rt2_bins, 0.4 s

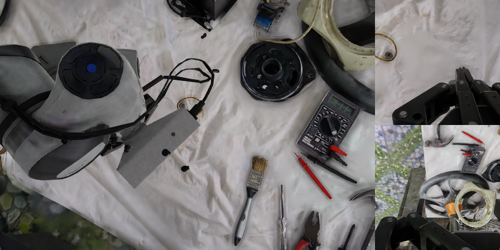R 345 -333 386, 44 0 -90, -1 100 0, 88. L 340 114 60, -1 -2 -100, -95 32 0, 4. Camera 250 -46 886, 18 9 -98, 46 -89 0

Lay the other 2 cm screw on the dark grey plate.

0 128 128 128 128 128 128 0 128 128 128 128 128 128 254
